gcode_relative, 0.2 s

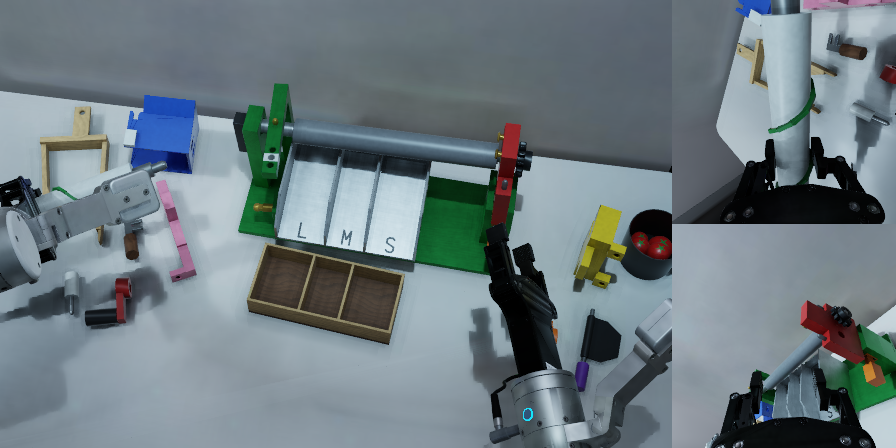R 561 -114 211, 96 26 -6, 11 -58 -81, 46. L 563 371 151, 60 19 -77, -65 -44 -62, 32. Camera 103 -15 1043, 48 8 -87, 15 -99 0

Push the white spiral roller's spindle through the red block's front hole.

T1 G91 G1 X-9.5 Y7.5 Z0.6 A-3.2 B-3.0 C-0.5 S45.9
T2 G91 G1 X5.5 Y-7.6 Z6.2 A-3.3 B-1.1 C0.4 S0.0
